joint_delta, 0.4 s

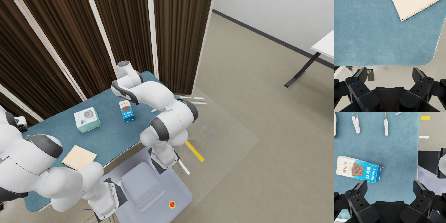R joints -1 -38 0 -152 -1 113 45, 340 -266 312, -1 -2 -100, -100 2 1, 85. L joints 13 -10 7 -129 19 121 54, 456 469 316, -3 27 -96, -100 -1 3, 85. Camera -372 -14 1189, 45 -36 -82, -61 -79 1

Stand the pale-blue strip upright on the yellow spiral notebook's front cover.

R462670470627445546461500
